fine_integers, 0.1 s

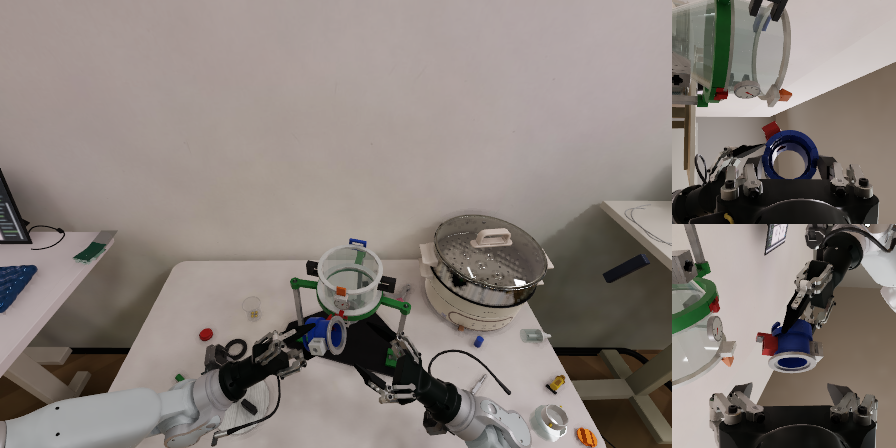R 384 -46 323, 31 79 52, -95 31 9, 85. L 405 33 316, 26 -86 43, -6 43 90, 59. Camera 100 -9 833, 76 2 -65, 2 -100 -1
38390,-4648,32316,-5668,9345,11841,8529,40456,3320,31586,11091,2018,2020,5879

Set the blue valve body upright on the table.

38367,-4720,32279,-5704,9366,11838,8640,40441,2714,32157,10758,2202,1901,1828
